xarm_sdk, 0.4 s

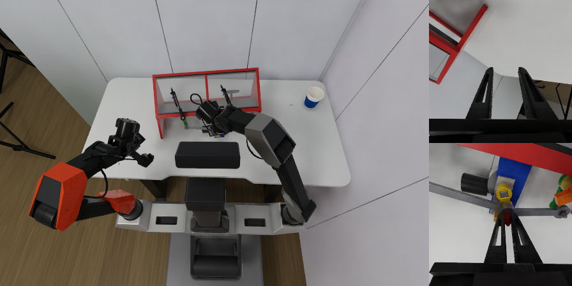R 316 -29 88, 49 4 -87, 33 -93 14, 7. L 235 302 127, 62 1 -78, -57 69 -44, 33. Camera -194 -37 892, 48 3 -87, 4 -100 -2
right.set_servo_cartesian([316.4, -28.7, 87.8, 170.7, -28.0, 23.6])
right.set_gripper_position(62)
left.set_servo_cartesian([234.8, 302.3, 126.7, -150.5, 26.1, -126.7])
left.set_gripper_position(275)

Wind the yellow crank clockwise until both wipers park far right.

right.set_servo_cartesian([314.5, -13.3, 87.9, 171.4, -28.4, 23.7])
right.set_gripper_position(0)
left.set_servo_cartesian([234.8, 302.3, 126.7, -150.6, 26.1, -126.8])
left.set_gripper_position(272)
